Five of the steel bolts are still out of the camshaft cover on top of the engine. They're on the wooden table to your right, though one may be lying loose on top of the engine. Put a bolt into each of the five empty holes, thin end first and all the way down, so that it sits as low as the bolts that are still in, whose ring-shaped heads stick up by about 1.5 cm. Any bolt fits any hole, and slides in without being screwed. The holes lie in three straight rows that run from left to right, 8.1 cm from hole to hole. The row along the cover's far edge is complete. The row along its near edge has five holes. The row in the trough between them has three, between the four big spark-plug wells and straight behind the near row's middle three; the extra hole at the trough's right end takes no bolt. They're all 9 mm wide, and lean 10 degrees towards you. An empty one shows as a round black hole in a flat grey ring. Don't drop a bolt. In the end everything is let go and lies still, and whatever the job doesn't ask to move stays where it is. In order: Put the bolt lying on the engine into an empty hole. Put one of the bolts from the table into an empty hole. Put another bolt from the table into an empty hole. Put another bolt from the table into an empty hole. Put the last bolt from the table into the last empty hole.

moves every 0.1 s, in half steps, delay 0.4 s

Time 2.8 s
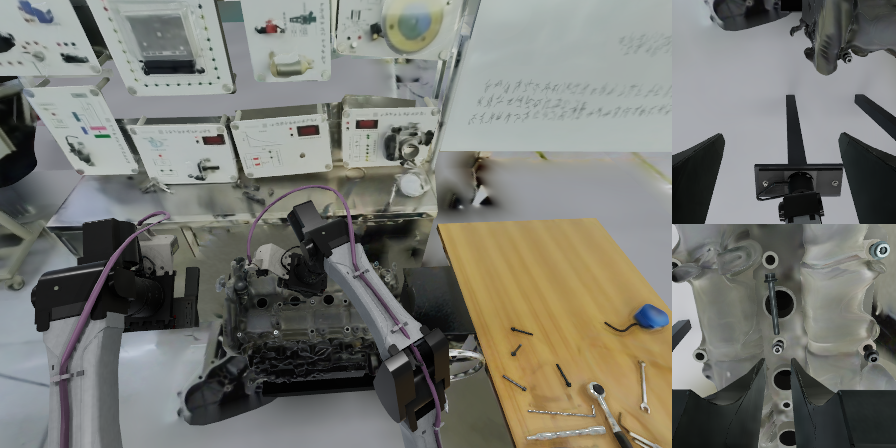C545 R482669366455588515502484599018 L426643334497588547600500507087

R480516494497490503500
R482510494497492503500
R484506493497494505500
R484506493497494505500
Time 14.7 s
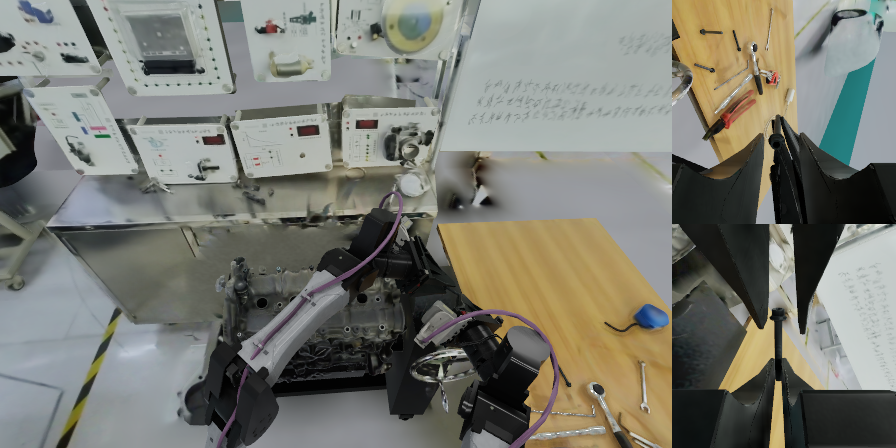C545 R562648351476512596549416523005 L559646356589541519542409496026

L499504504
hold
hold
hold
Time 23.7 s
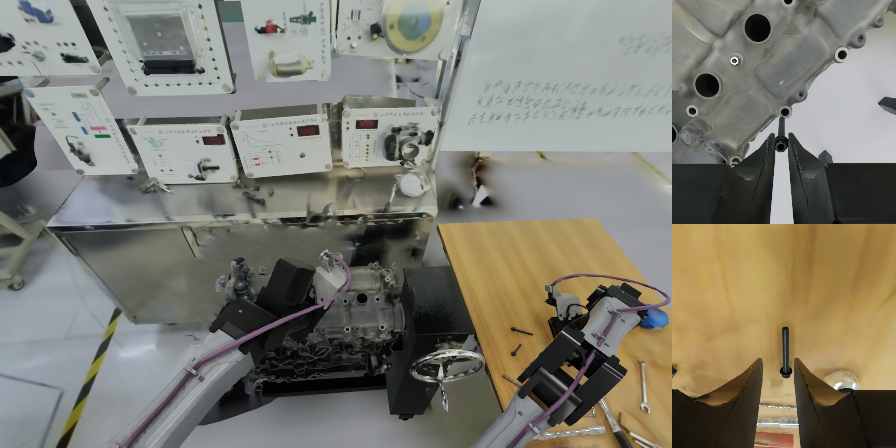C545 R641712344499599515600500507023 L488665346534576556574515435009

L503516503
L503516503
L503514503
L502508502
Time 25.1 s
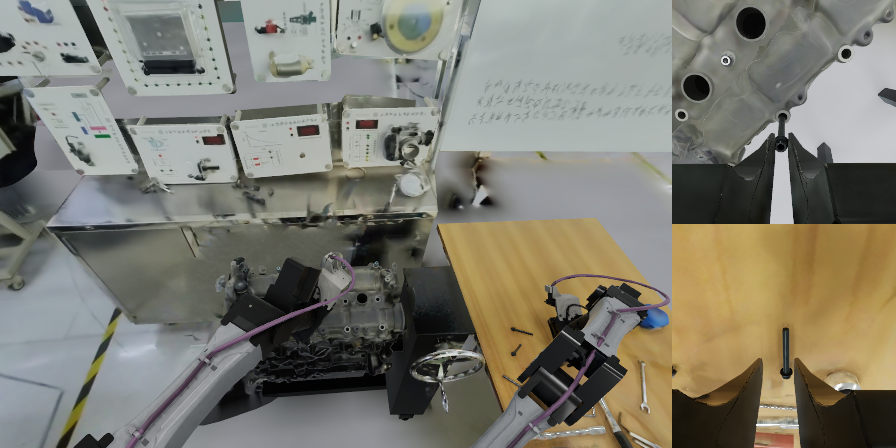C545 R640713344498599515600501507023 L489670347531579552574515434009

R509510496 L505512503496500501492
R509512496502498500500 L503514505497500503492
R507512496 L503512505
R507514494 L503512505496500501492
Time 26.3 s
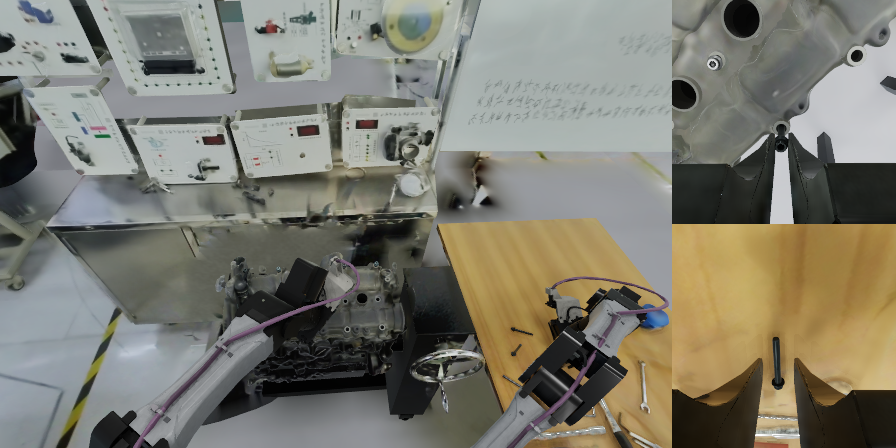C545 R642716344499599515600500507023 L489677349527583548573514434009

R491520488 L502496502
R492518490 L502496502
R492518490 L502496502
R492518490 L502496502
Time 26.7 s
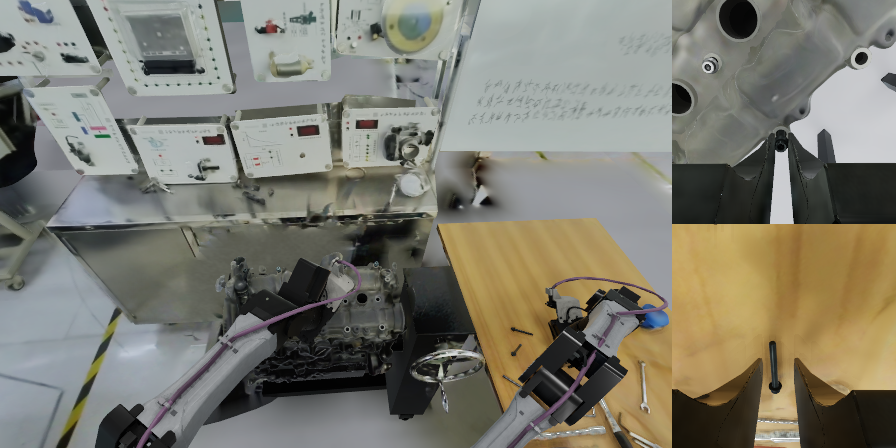C545 R643716344500599516600499507023 L489678349526584547573514433009

R494512491 L502496502
R497506497 L502496502
L502496502
L502496502
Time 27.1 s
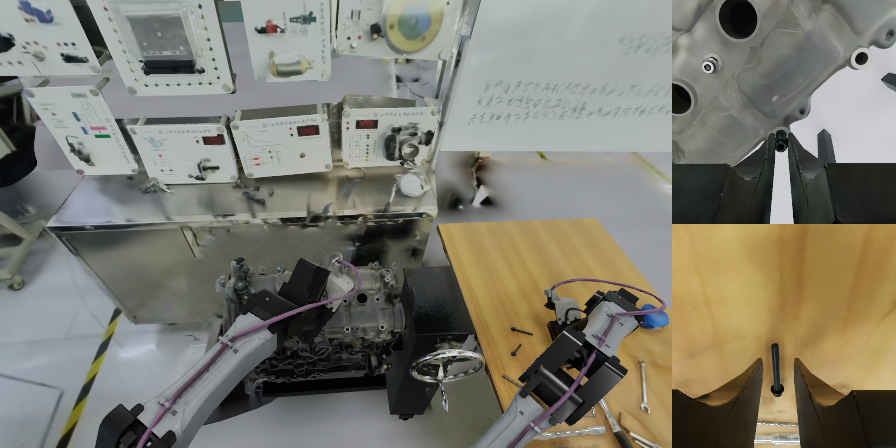C545 R642718344499599515600500508023 L489678349526584547573514433009

L502496502
L502496502
L502496502
hold
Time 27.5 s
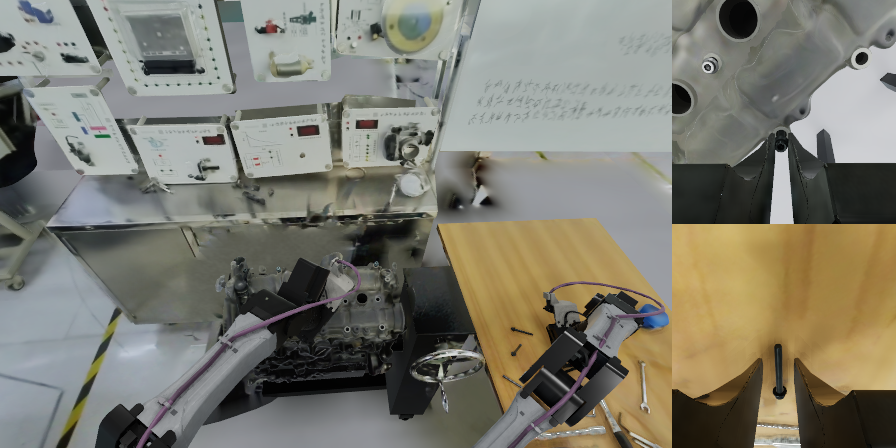C545 R642719343498599514600501508023 L489679349527584546573514433009

hold
hold
hold
R500498500500500500476 L500488498498500500534
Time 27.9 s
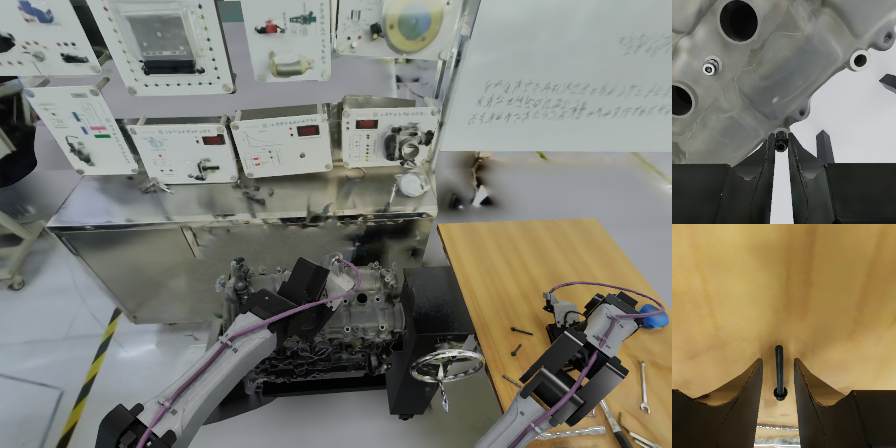C545 R642719343498599515600501508023 L490678350527584547573513433009

R500498500500500500476 L501474496498500500534
R498478500500502500491 L507454496503506497524
R496458501502504500500 L513444495509512494500
R486436509509520502500 L521446495515522493500
R478412521517532502500 L529446494521530491500
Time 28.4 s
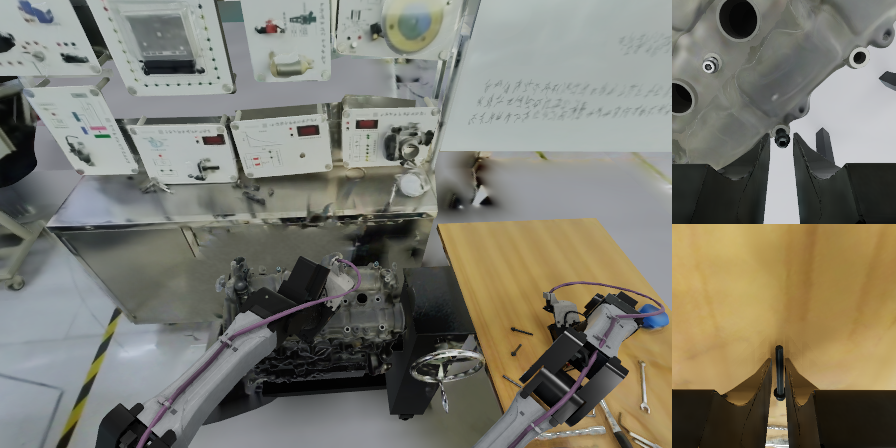C545 R642719343497599515600501508007 L489677349527585546573513433029

R464394532523544503496 L538442494526536488500
R451384537528548504496 L542436497530538485500
R434392537526550508496 L547440492528540488500
R426408537526550515496 L551450489526542490500
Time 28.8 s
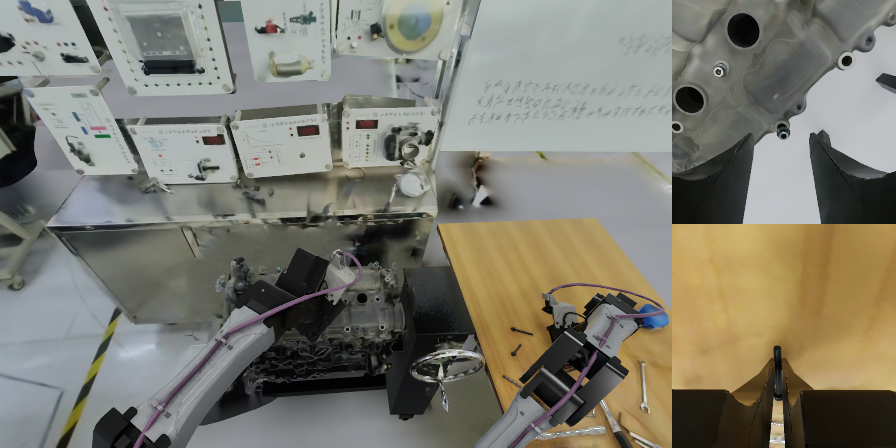C545 R639719342494599514600506505005 L491672349530584546571513430042

R419418540523550520496 L555456490526542490500
R415420543523548522496 L553456490526542490500
R440434534518536515496 L538466486519532494500
R440432534518534517496 L539466483519532492500
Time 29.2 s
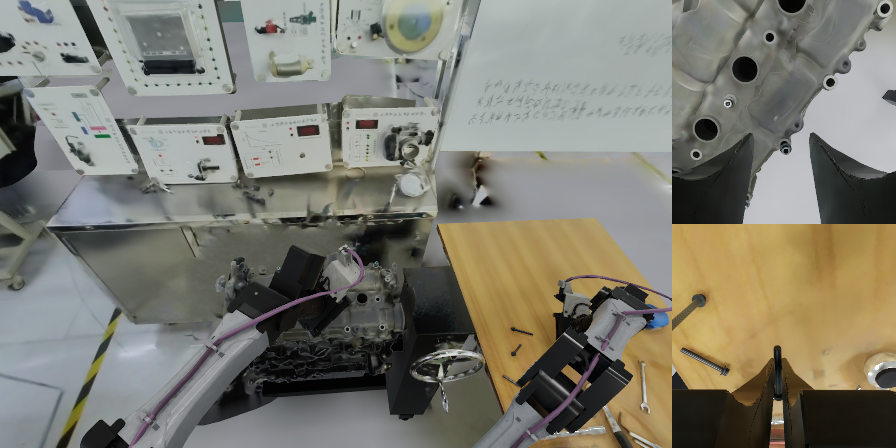C545 R633706344495597525598510482005 L496665352543575550561517422042

R434432533518536518496 L544460488523534491500
R444442527516528515496 L538466486521528491500
R439432532516530517496 L540468485521530491500
R434428533519534520496 L546468486523534491500
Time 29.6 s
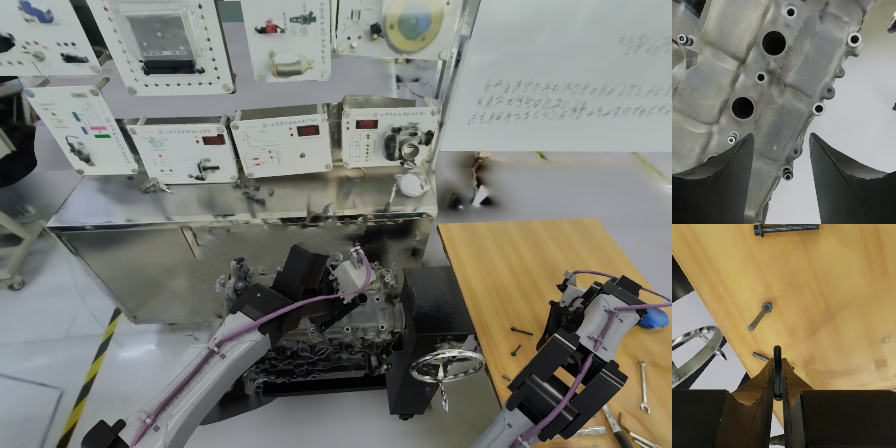C545 R623699348492594533591520465005 L502661353553569549550522416042

R442440527516528517496 L537476482517528494500
R437434528517528521496 L541480481517532494500
R431432532516532525496 L546478486519534494500
R442442525513524520496 L538482486515528495500
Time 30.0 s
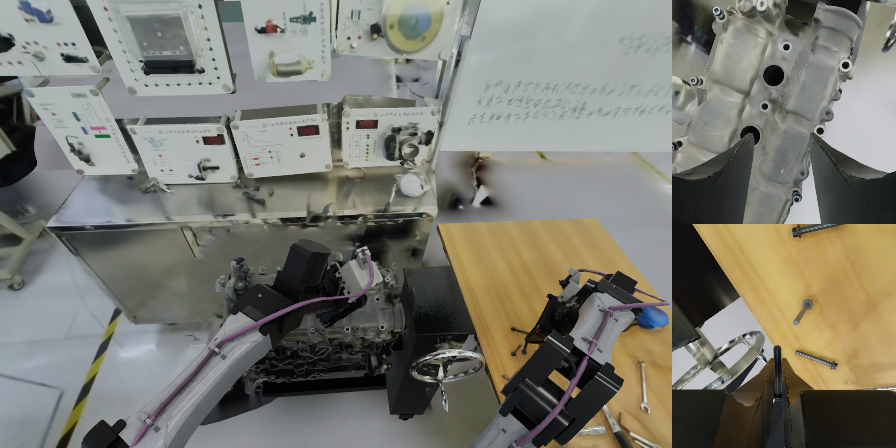C545 R615693352489591540581531451005 L508657355563561548540528413042

R437436528513526522496 L544486486517530494500
R429432530514530528496 L552482493519534492500
R440440524513524522496 L543490491515528495500
R436434526512524526496 L547492490515530495500
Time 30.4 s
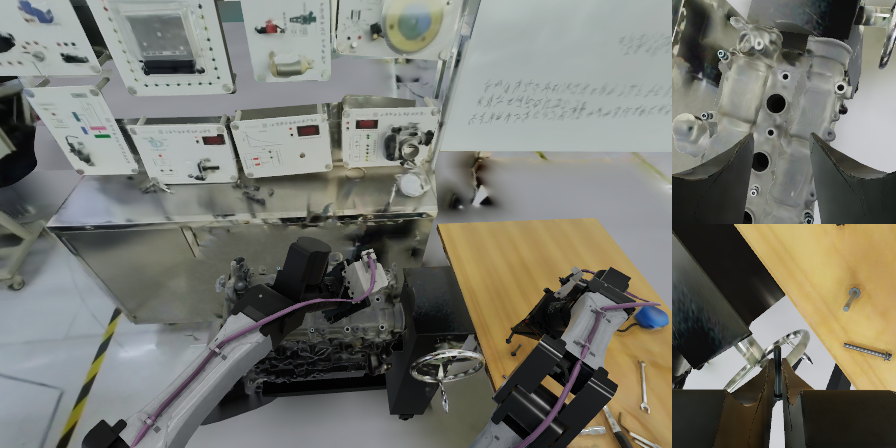C545 R606688355486587547569543442005 L513653355571554545531534411042

R430432526513526530496 L554482492521534493500
R441444521510522525496 L545484490517528494500
R433438523510522528496 L549484491517530494500
R428434526511524532496 L554478492521534491500
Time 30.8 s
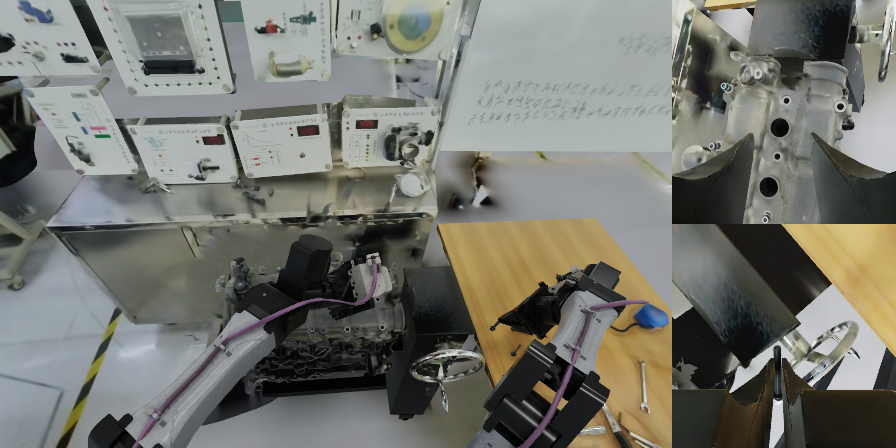C545 R598682358482583553556553436005 L518651355578548540522539411042

R439442520508520527496 L545480492517530494500
R433436519507520531496 L546484488517532494500
R429434520508522535496 L553480490521534491500
R438444518506518527496 L544484488519528492500
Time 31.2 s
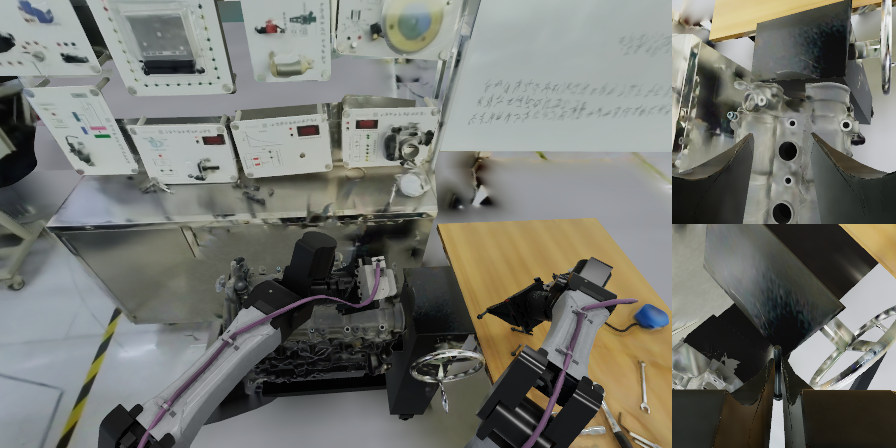C545 R590677361478579558541561432005 L523649357584542534513545412042

R432438517505518532496 L548488487519530492500
R428436518504520536496 L553484488521534491500
R439444511505516530496 L546488488517528494500
R433438511503516534496 L549492489517530494500
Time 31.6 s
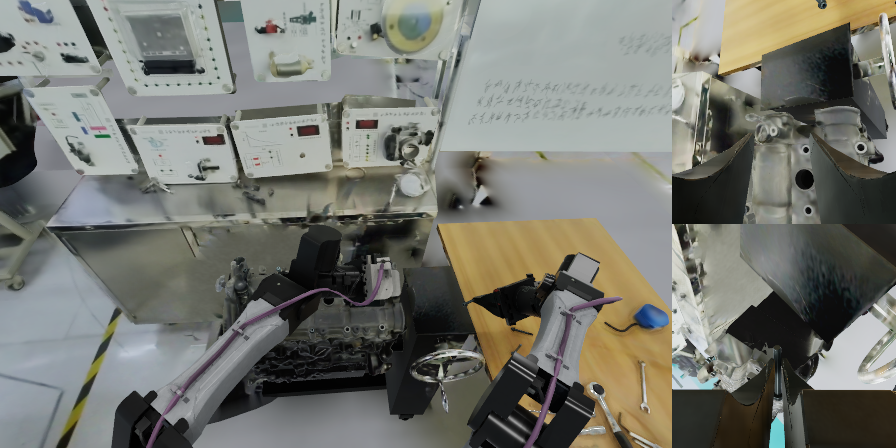C545 R581671364472574562524568430005 L529646358589537527504552415042

R426434510502518538496 L555488490521534491500
R438444506501514533496 L547488490519528492500
R436442496502512526496 L543498489517528492500
R441444491500510520496 L540498487517526492500
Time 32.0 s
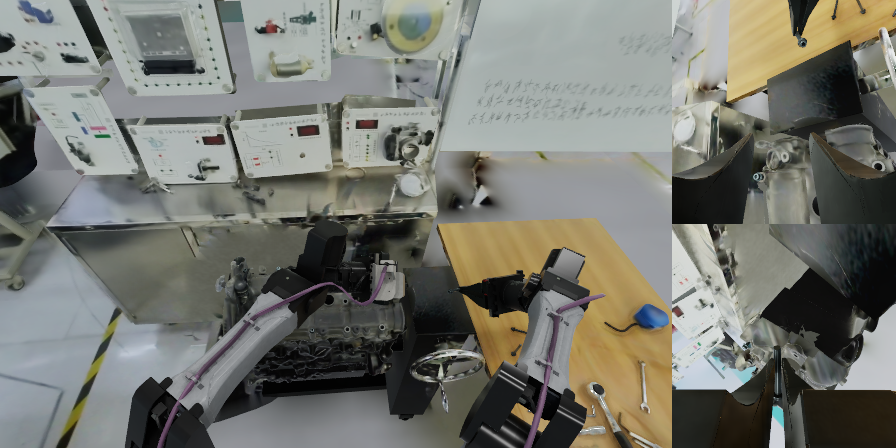C545 R573665367467568565507570429005 L534645359593532518496558419042

R438446487502508518496 L543496489517526492500
R446450489503506514496 L536500488513522493500
R465464491502504510496 L539504489511520495500
R479474496501502506496 L539506489509516496500
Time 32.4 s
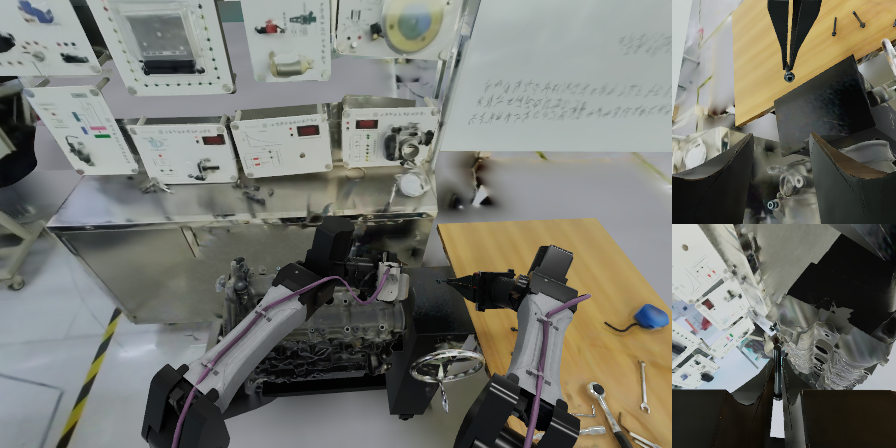C545 R564660368462564567491570429005 L539644360596527510490564424042

R485480497 L537508490509514496500
R487482497 L533510491507512496500
R487482497 L531508491506510499500
R487482497 L531506491506510499500
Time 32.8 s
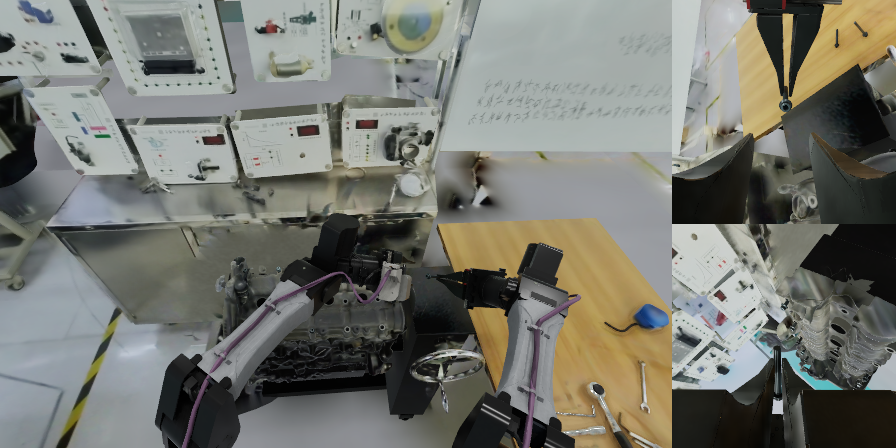C545 R558655367460561568485569429005 L543645362597524504486568428042

R487482497 L530506489505510497500
R491484496 L528508490505510497500
R495490497 L524506489504508499500
R500496500 L519504485504508499500
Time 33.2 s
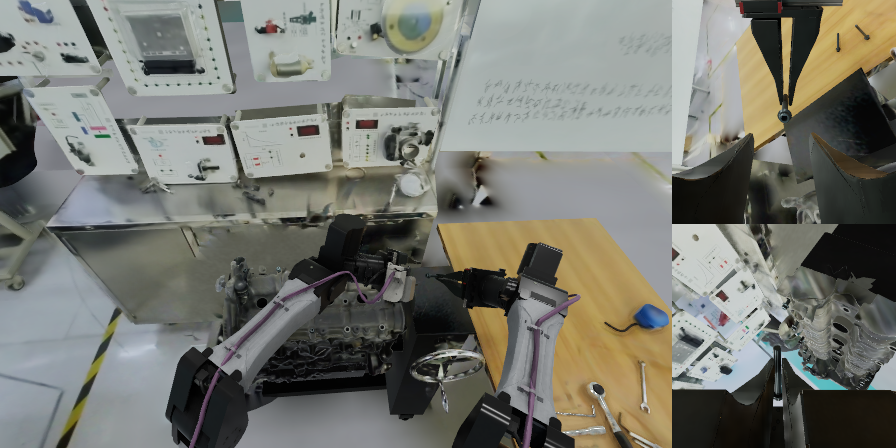C545 R558655367460561568484568429005 L546646363597523501484570430042

L517500484504506499500
L515502484504506499500
L515502484502506500500
L515502484502506500500
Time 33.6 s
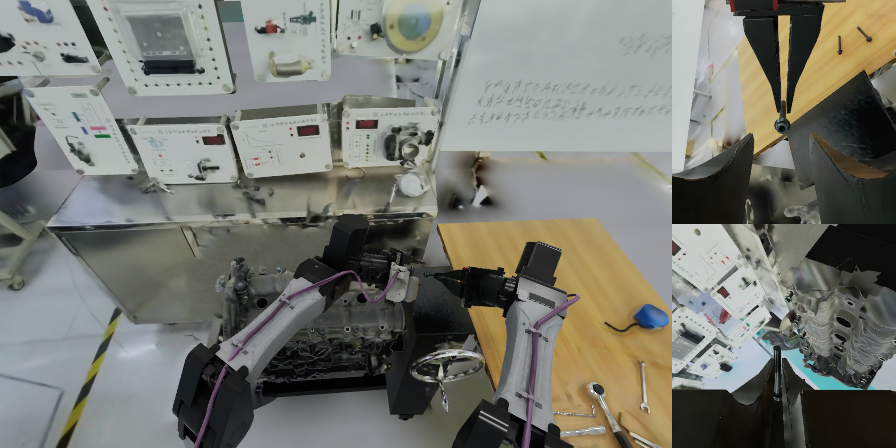C545 R556653367460560569484569430005 L548647363597523500484571431042

L512502487
L507502494
L504502499
hold
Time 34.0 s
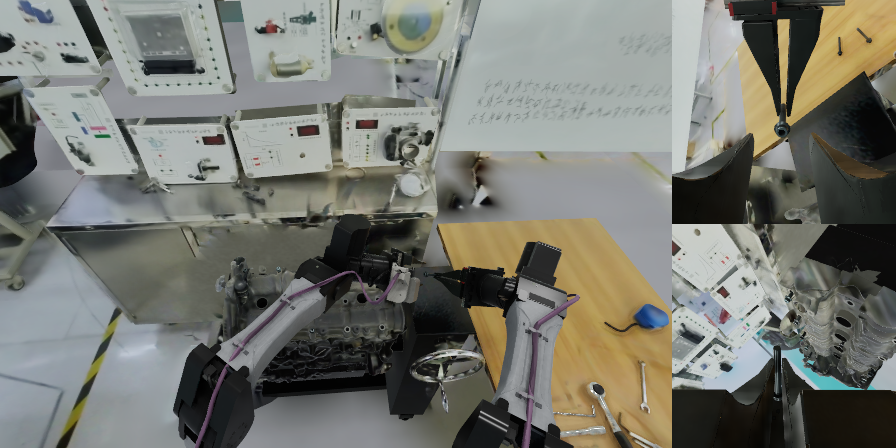C545 R556653367460560569484569430005 L548647363597523500483571431042

hold
hold
hold
hold
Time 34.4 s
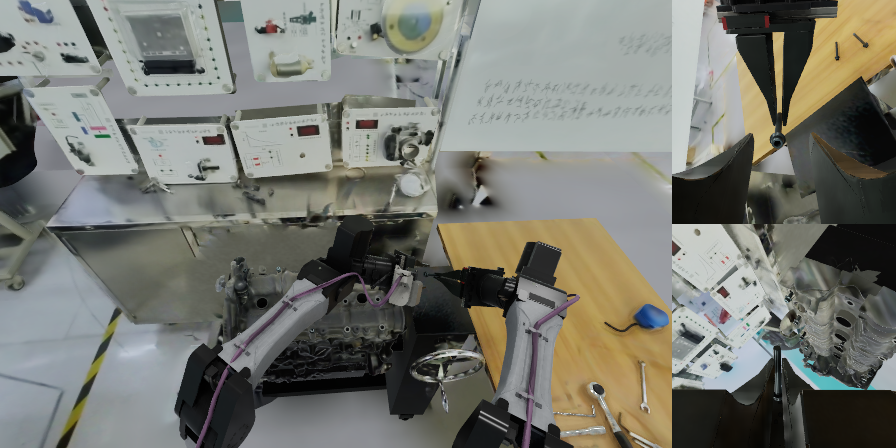C545 R556653367460560569484569430005 L550647361597522498482571432042

hold
hold
hold
hold
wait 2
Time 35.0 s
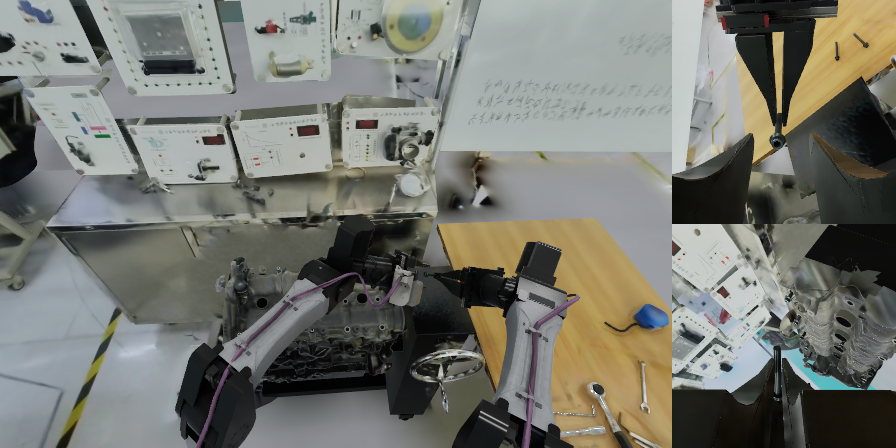C545 R556653367460560569484569430005 L550647362597522498482571432042

hold
L500500500500500500460
L500500500500500500460
L500500500500500500480
L498504498498500500491
L500504498498500500491
L500504498498500500491
L500504498
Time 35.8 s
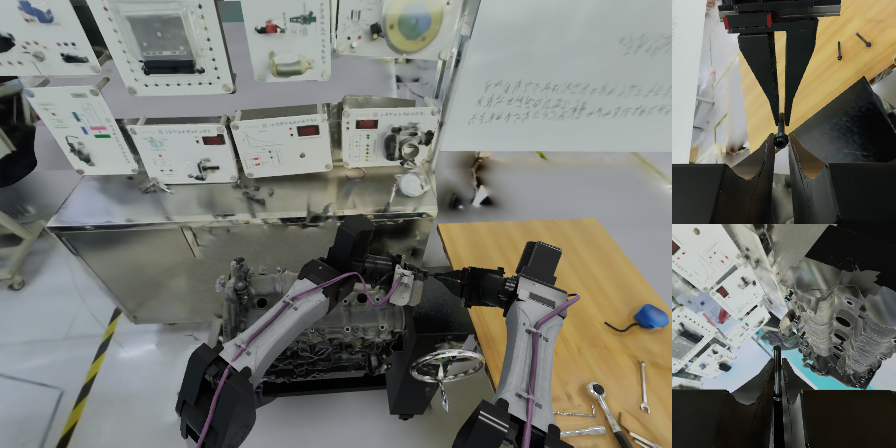C545 R556653366460560569484570430005 L550647362598522498482572433010

L500504498
L500504498
L500504498
L500504498
L500504498
L500504498
L499504496
L499504496
L499504496
L499502496
L497502497
L499502496
hold
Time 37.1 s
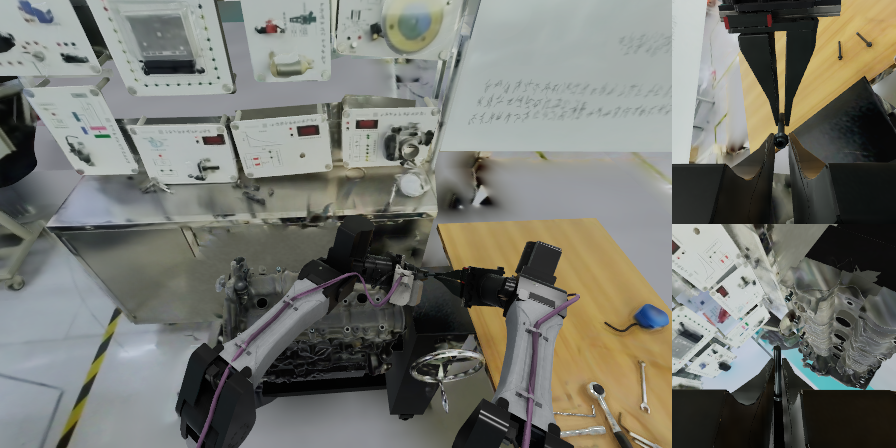C545 R556653367459560569485570430005 L550647362598522498483572433010

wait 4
R500498498500500500528
R500498498500500500528
R500498498500500500520
L497482507505498497491
L498482509505498497491
L497482507
L497482507
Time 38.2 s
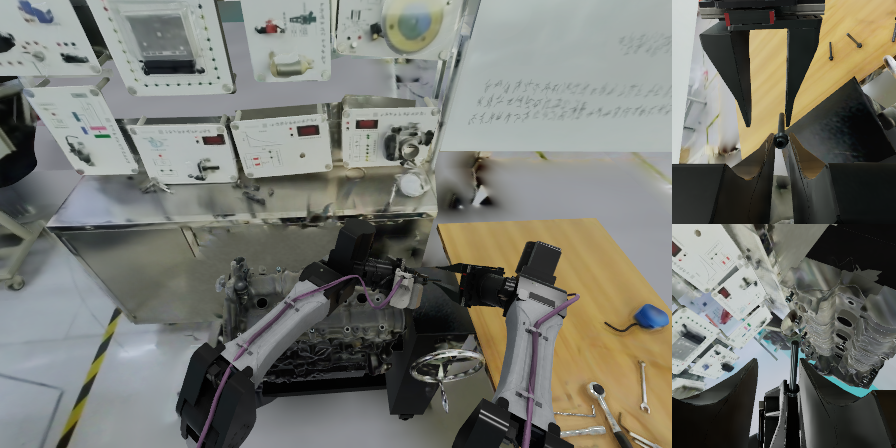C545 R557653367459560569483569429031 L550650361597523497481570431010

R516496488501496496500 L486476501502494500491
R532492479500492492500 L474468495500490500491
R554506478502482479500 L467466491490478502491
R574524482503474467500 L462468488483466506491
R579542485501466459500 L461482490475458508491
R579550485502460454500 L463496492472452510491
R581554484503460450500 L467512489468450511491
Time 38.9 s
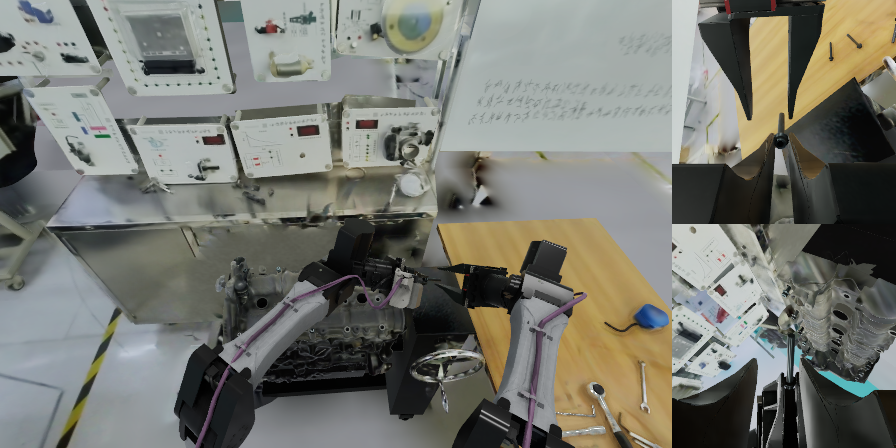C545 R558651364459562567485568428031 L549648360597523498482570431010

R582558482503460448500 L467518491466448514491
R584560480499460449500 L466522493468448513491
R586562479497460449500 L466522495470446511491
R586566481497460449500 L466524493470446511491
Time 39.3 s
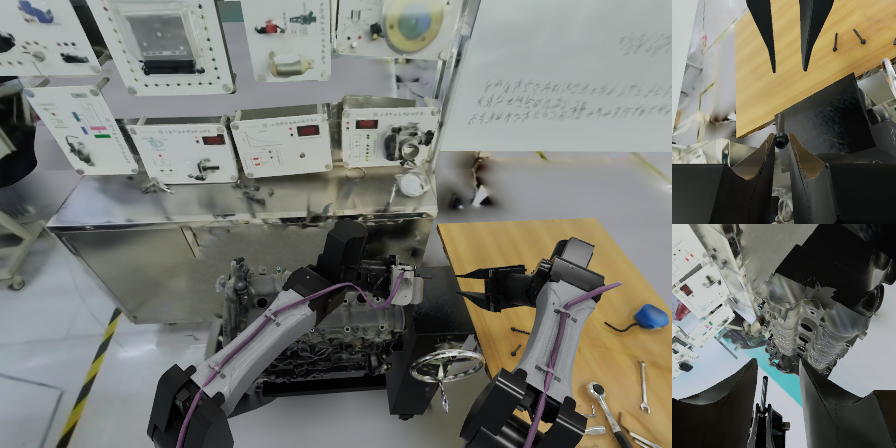C545 R569655362459569559506567426031 L544643357596526512493562422010

R586566479495460450500 L465526491470446511491
R585566477493462450500 L466526493472446510491
R587566475491462451500 L464526494472444510491
R586568473490462453500 L464526494472444510491
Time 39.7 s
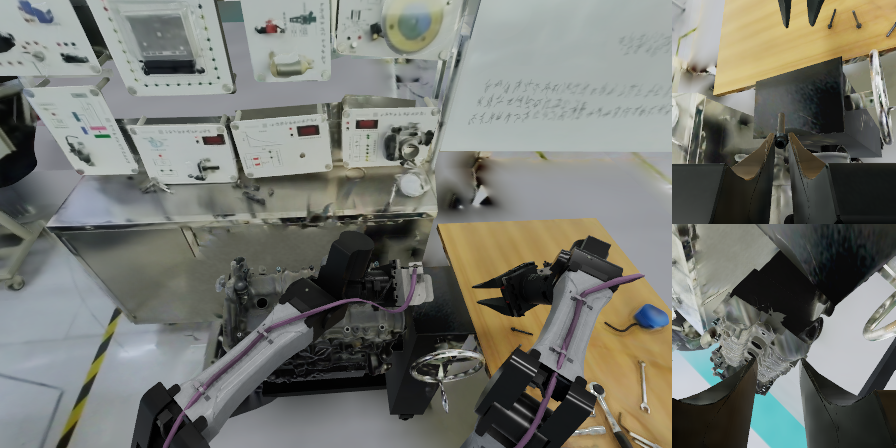C545 R580662361464577553535563431031 L541645353589536528508548413010

R587568475490462453500 L464522496474444510491
R587568475490462453500 L467512499475444508491
R587568477490464453500 L470502503479446507491
R585568475490464453500 L475500506480446504491
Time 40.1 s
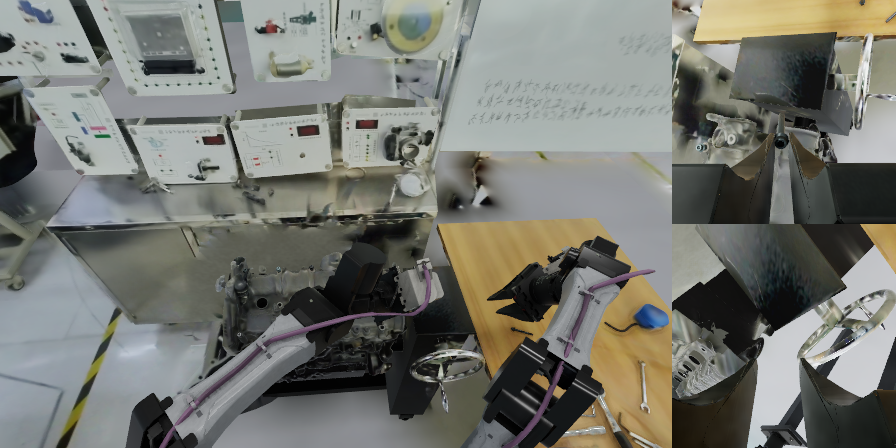C545 R592670359473585546561552440031 L538650350578548540525535410010

R581574470488464456500 L477512509479446507491
R566588465483466461500 L483526514477448507491
R553590462481470467500 L488534521479452509491
R537580463480476476500 L490532521483458508491
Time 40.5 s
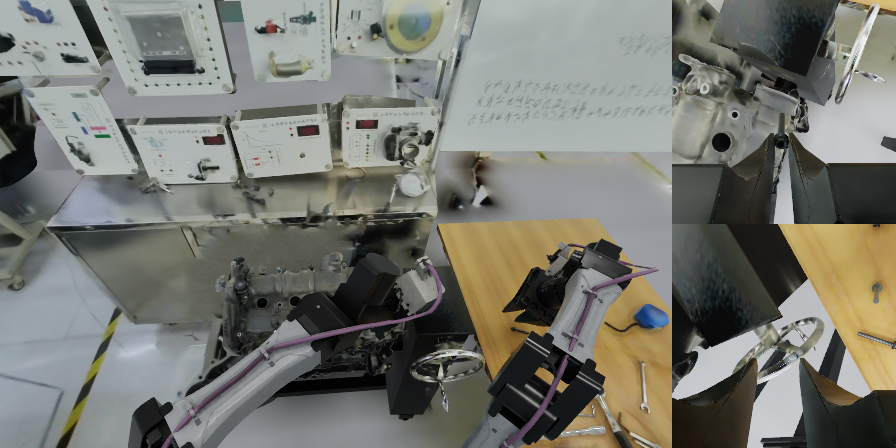C545 R604678358486590542581535453031 L533654346564560548544523413010

R525568466484482481500 L493530522491468506491
R513562468485486487500 L495526522495476503491
R508556470486490491500 L494526520497482505491
R504546472488492492500 L494528520495484507491
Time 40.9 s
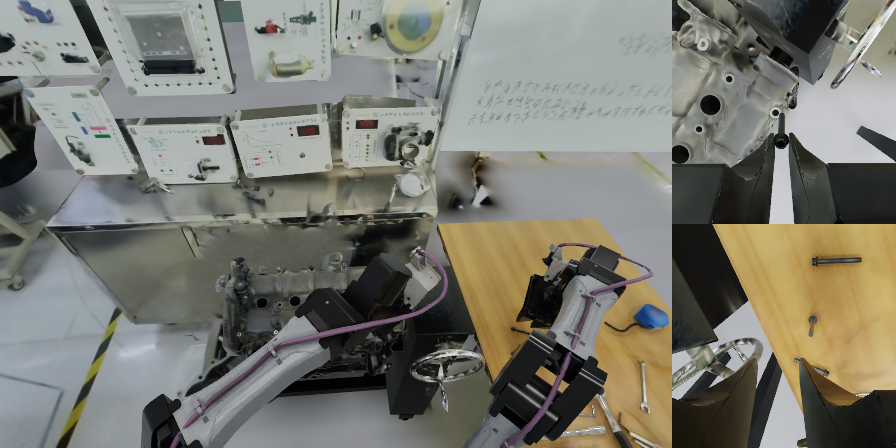C545 R614687358499591541594515468031 L530657345549569552562514423010

R501540475490494492500 L494528520495486507491
R499536476490496494500 L494528520497488507491
R499532476490496494500 L494524520497488507491
R500526480492496493500 L494524520498488509491
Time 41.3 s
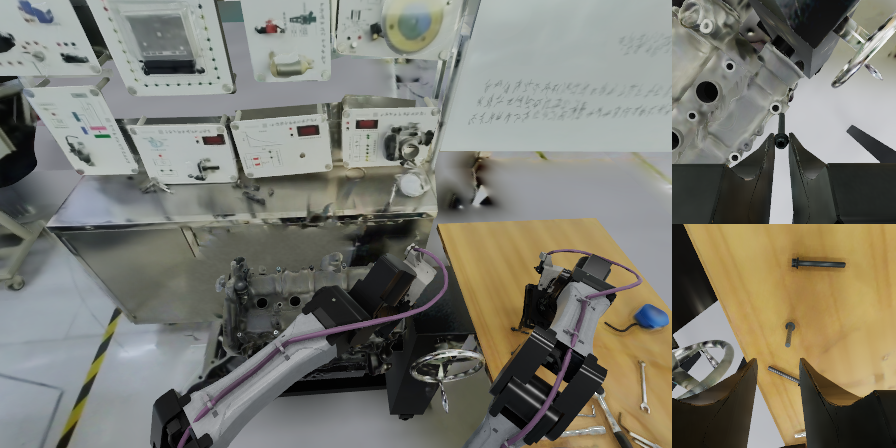C545 R617694357503592538597507475031 L529659346544571554569511429010

R497524478492498493500 L494524520498490509491
R497518478493498495500 L494520520499492506491
R495510479493500497500 L494514518501492506491
R494506481493500497500 L494512518501494506491
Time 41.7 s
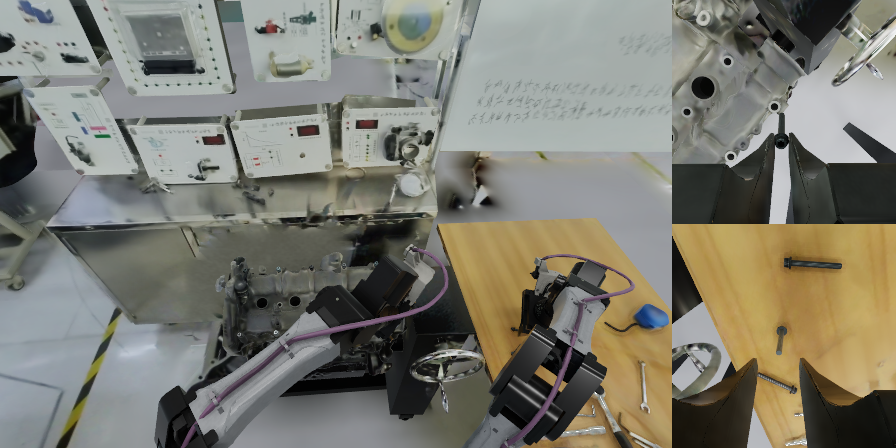C545 R618698356505593537597504477031 L529661346542573554571510430010

R494506483 L494512518503494505491
R494506483 L494512518503494505491
R495502487 L495512515501494506491
R496498491 L497510513501496504491
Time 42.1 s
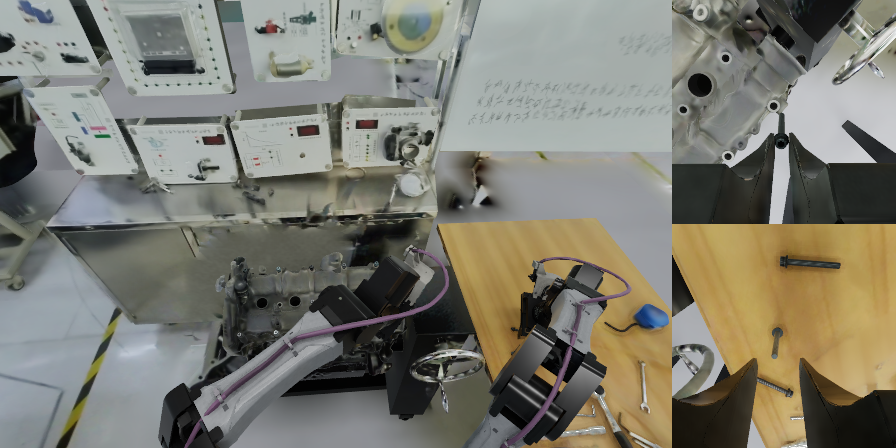C545 R618700355506593536598502478031 L529662346541574553572509432010

R499496496 L498502509
L497496505
L498494502
L498496500
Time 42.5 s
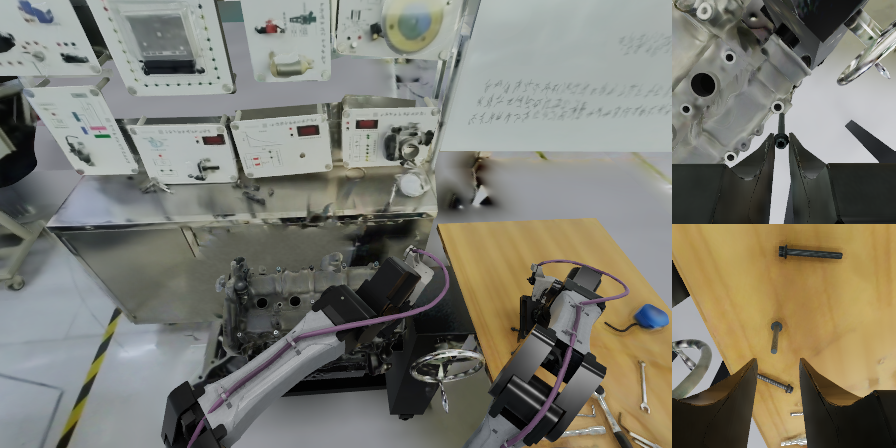C545 R618701353507594534598501478031 L529664347538575554573511433010

L500496500
hold
hold
hold
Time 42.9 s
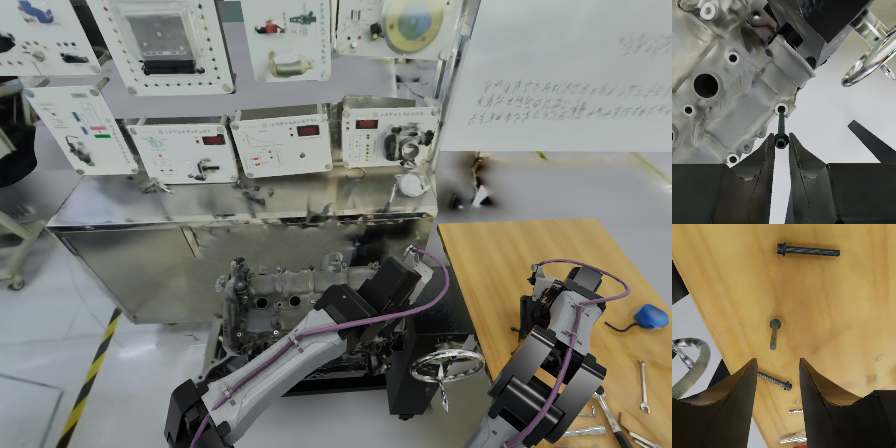C545 R618701353508594534598500478031 L528664348537575555574512434010

hold
L500506500498500500491
L498512502498500502491
L498512502
L500518502497500503491
L500524502495500505491
L500524502495500505491
L503526503495500505491
L502524502495500505491
L500520502
L500518500
L500514500
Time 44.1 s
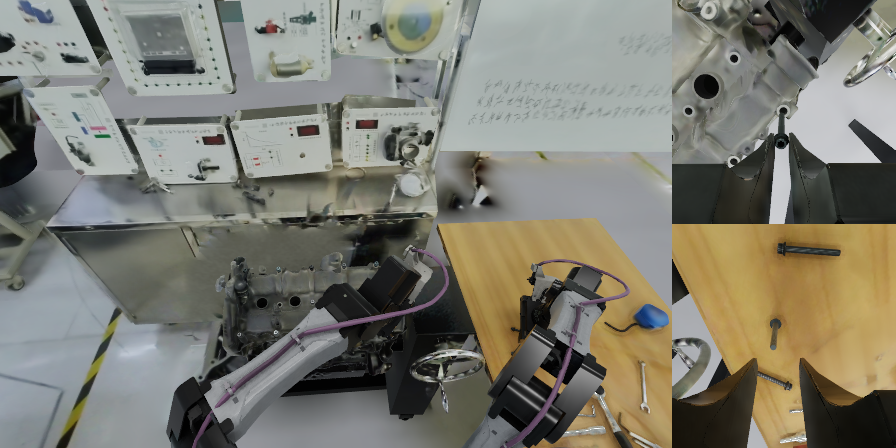C545 R618701353508594533598500478031 L528666349536576555574512434010

L500512498
L500512498
L500512498
L500512498
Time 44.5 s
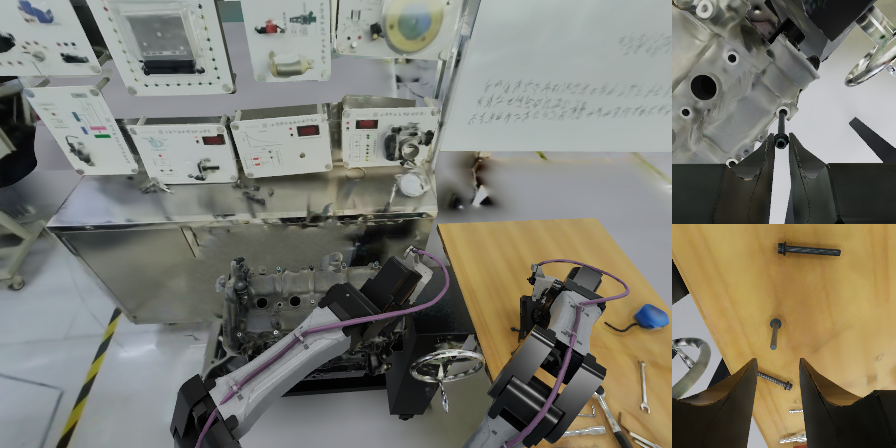C545 R618701353508594533598500478031 L528667349535576554574512434010

L500510498
L500508498
L500504498
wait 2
L500504500
L500508500
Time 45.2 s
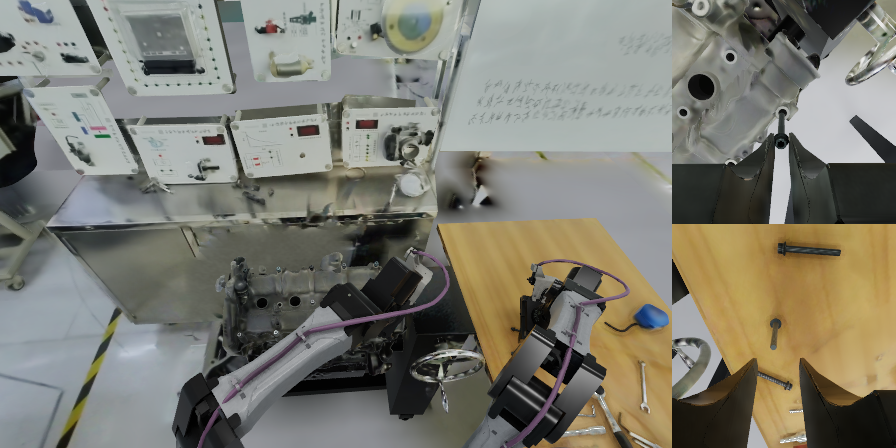C545 R618701353508594533598500478031 L528668349535577553574513434010

L500510500
L500514500498500502491
L500518502
L502520502
L502522502497500505491
L502524502
L502522502
L502512500
L502510500
L502508500
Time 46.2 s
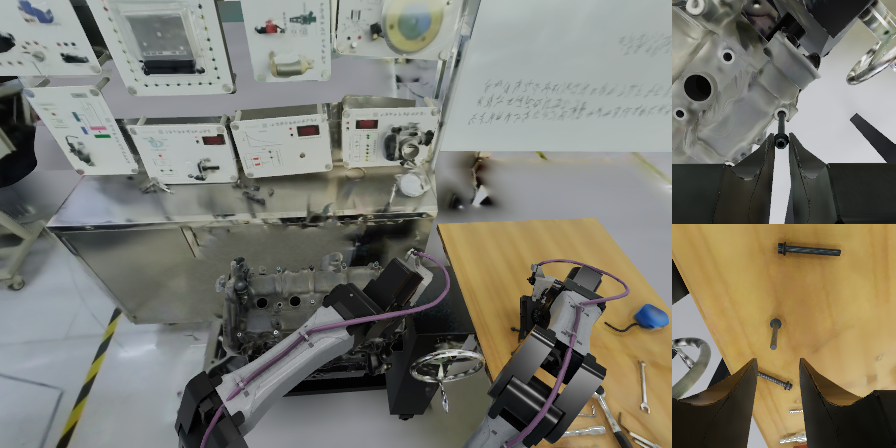C545 R618701353508594533598500478031 L529670349534578553574513434010

L500510500
L502508500
L502510500
L500510498
L500508498
L500504498
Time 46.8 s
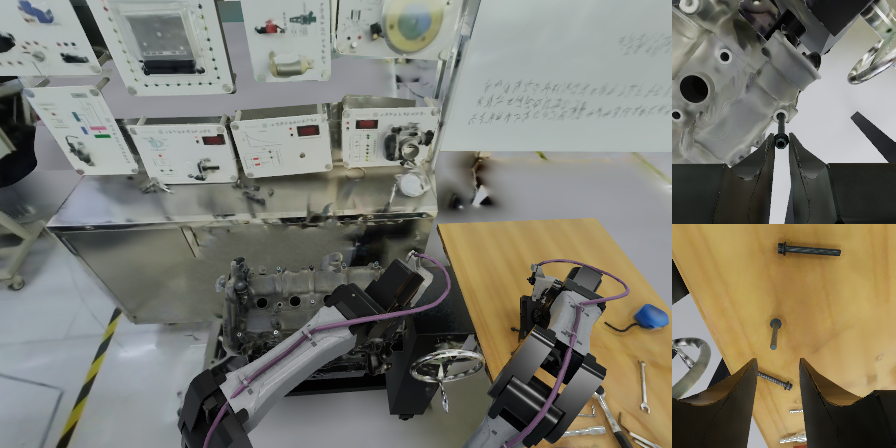C545 R618701353508594533598500478031 L529671350533579552574513434010

hold
hold
R498506502 L500506498497500503491
R497510505 L500512498
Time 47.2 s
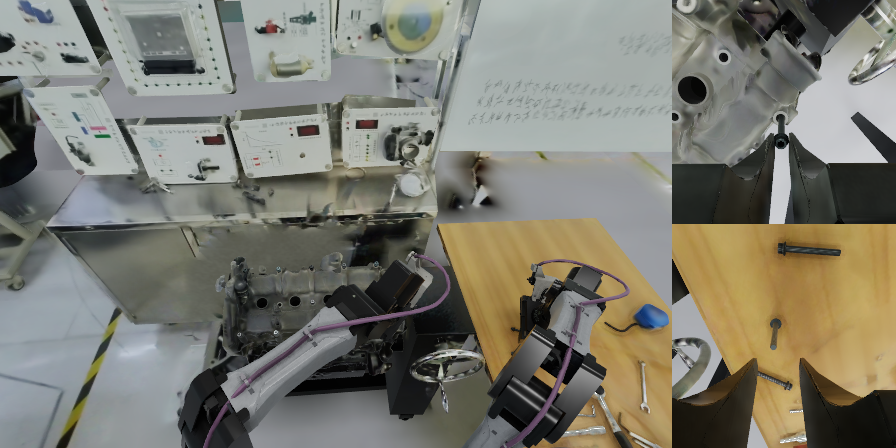C545 R618701353508594533598500478031 L529672350533579552574513434010

R495514505 L500512498
R495520505 L500510498497500503491
R494526501 L500514500
R491528496 L502514500
R490534492497502505500 L500516500495500503491
R492536493 L500516500495500503491
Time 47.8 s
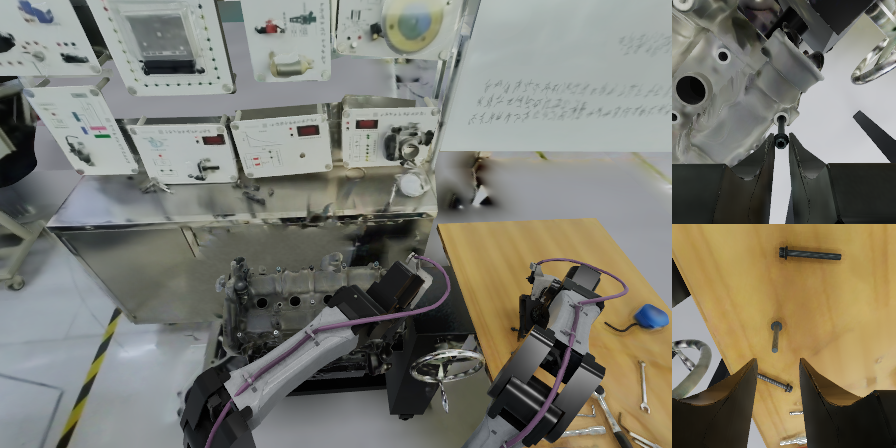C545 R618701354508594534598499479031 L529674350532579552574514434010

R492532493497502505500 L500514500
R492534492497502505500 L500512500
R492538492495502505500 L500512502494502501491
R492536490495502505500 L500512500
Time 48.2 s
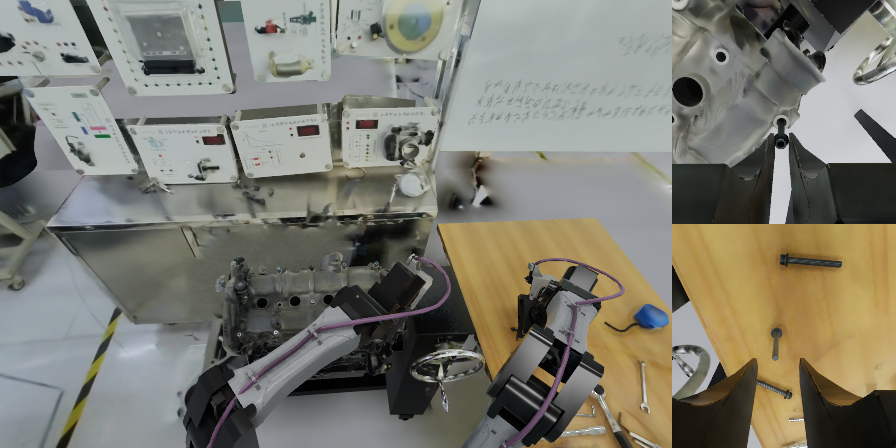C545 R618702355509593535598499479031 L529675350530580552574514434010

R494538491495502505500 L500512502
R494540491495502505500 L500506500
R492538492495502505500
R492536490495502505500
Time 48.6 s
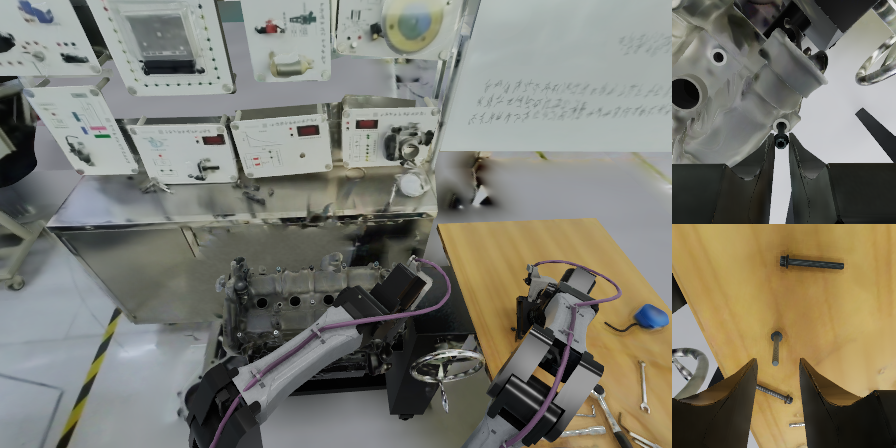C545 R617704355509593536598499479031 L529678351529581551574515435010

R492532492497502505500
R492528492497502505500
R492526490495502505500
R492524492495502505500
